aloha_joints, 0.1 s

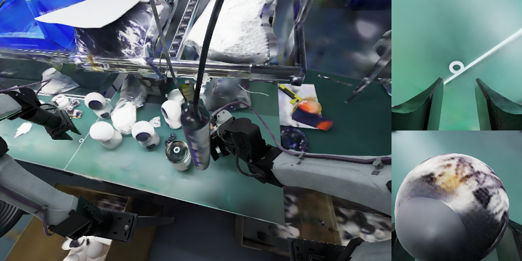R joints 46 105 46 28 0 0, 320 -14 177, 60 62 -50, 71 -70 -1, 79. L joints 43 117 86 -42 0 0, 307 628 168, 22 20 -96, 69 -73 0, 37. Camera 60 -24 695, 49 16 -86, 13 -99 -11
[0.749, 2.044, 1.498, -0.725, -0.001, -0.007, 0.43, 0.799, 1.830, 0.811, 0.488, 0.000, 0.008, 0.91]

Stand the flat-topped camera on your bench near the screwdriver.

[0.748, 2.043, 1.498, -0.724, -0.002, -0.008, 0.44, 0.802, 1.854, 0.781, 0.560, -0.004, 0.004, 0.43]
